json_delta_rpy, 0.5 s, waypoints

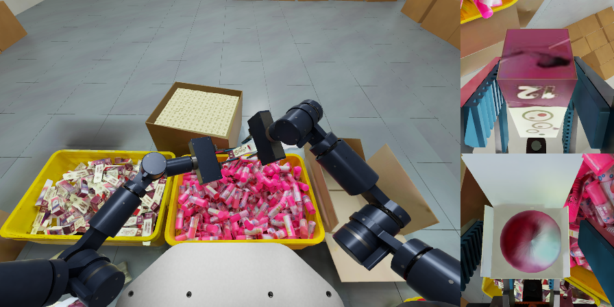R 623 -64 412, 32 41 -85, -84 -30 -46, 54. L 624 -14 381, 44 -85 -28, 85 30 44, 35. Base. Camera 154 0 989, 62 0 -79, 0 -100 0

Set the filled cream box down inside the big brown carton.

{"right": {"position": {"x": 0.5, "y": 0.5, "z": 0.7}, "rotation": {"roll": 0.1, "pitch": -0.1, "yaw": 0.0}, "grip": 0.32}, "left": {"position": {"x": -0.4, "y": -0.1, "z": -0.3}, "rotation": {"roll": 0.3, "pitch": -0.4, "yaw": -0.2}, "grip": 0.31}}
